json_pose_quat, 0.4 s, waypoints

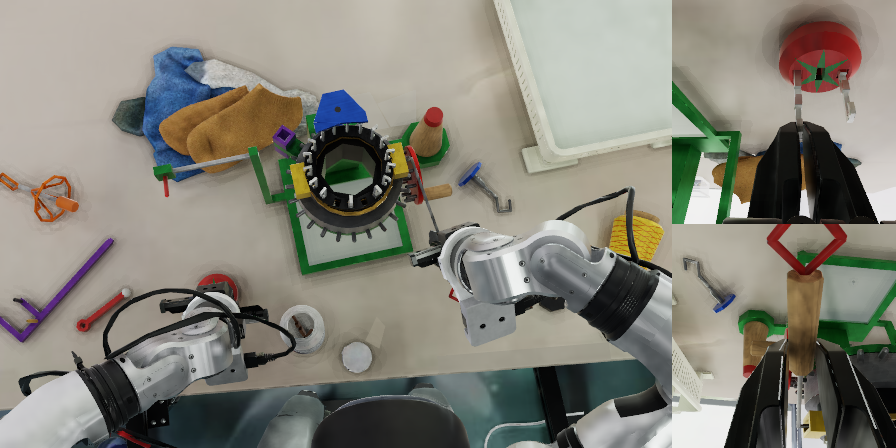R 259 -88 187, 33 11 -94, -30 95 0, 14. L 243 178 73, 50 5 -86, -10 99 -1, 3. Camera 90 39 927, 26 -1 -96, -4 -100 0
{"right": {"position": [0.259, -0.088, 0.187], "rotation": [0.176, -0.150, 0.972, 0.028], "gripper": 0.014}, "left": {"position": [0.243, 0.178, 0.073], "rotation": [0.261, -0.051, 0.964, 0.011], "gripper": 0.003}}

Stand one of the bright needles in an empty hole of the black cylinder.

{"right": {"position": [0.258, -0.089, 0.185], "rotation": [0.170, -0.155, 0.973, 0.026], "gripper": 0.000}, "left": {"position": [0.267, 0.100, 0.197], "rotation": [0.258, 0.070, 0.963, -0.024], "gripper": 0.000}}
